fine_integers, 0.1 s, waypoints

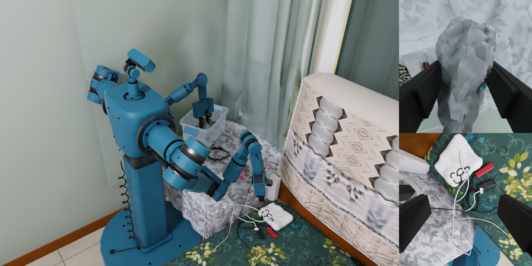R 385 -418 169, 25 -1 -97, -66 -73 -16, 72. L 540 231 141, -7 -21 -98, -98 -16 10, 44. Camera -543 -1209 1314, 48 67 -56, 81 -59 0
38513,-41827,16879,-28275,11083,-3624,7200,54016,23068,14084,22471,-18895,1213,4432

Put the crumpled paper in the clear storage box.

38532,-41809,16863,-28259,11078,-3637,7200,53826,23163,10099,22520,-18828,1051,3184
